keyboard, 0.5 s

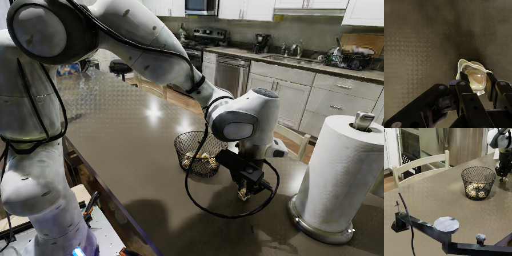R 183 508 485, 0 100 0, -68 0 73, 23. Camera 525, 1 48 87, 100 -3 0

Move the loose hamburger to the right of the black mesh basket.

> z40
